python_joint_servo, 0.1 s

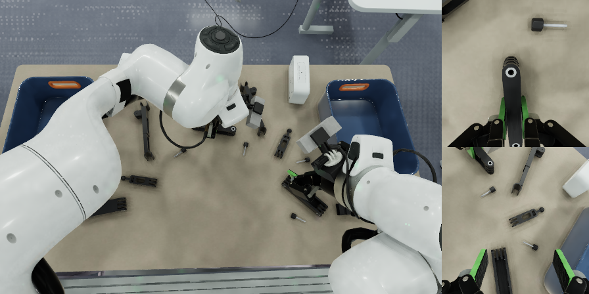R joints 19 -17 5 -158 2 173 -17, 469 -219 128, 53 19 -83, 59 -79 19, 89. L joints -27 43 -10 -73 9 115 65, 604 -4 23, -1 1 -100, -98 20 1, 21. Camera 300 3 717, 33 -4 -94, -2 -100 3
right.servo_j([0.323, -0.299, 0.084, -2.753, 0.034, 3.015, -0.292])
right.gripper.move(0.089)
left.servo_j([-0.472, 0.752, -0.182, -1.282, 0.150, 2.007, 1.133])
left.gripper.move(0.021)

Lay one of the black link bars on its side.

left.servo_j([-0.475, 0.726, -0.188, -1.304, 0.156, 2.009, 1.152])
left.gripper.move(0.000)
